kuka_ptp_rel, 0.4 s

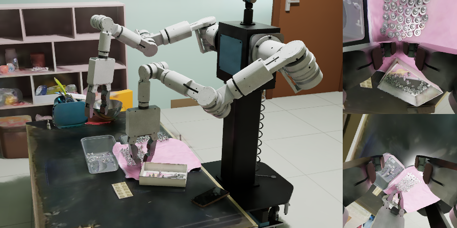R joints -18 85 68 -52 26 109 65, 692 -240 195, 18 5 -98, -77 -62 -17, 101. L joints -140 -112 154 -59 -35 97 15, 533 21 12, 5 -3 -100, -99 -12 -5, 32. Camera 986 1676 887, -32 -88 -34, -94 34 0

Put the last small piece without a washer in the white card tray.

L: PTP_REL {A1 0.44, A2 -1.98, A3 -1.42, A4 2.53, A5 2.04, A6 -0.48, A7 1.05}
L: GRIP(25.6)
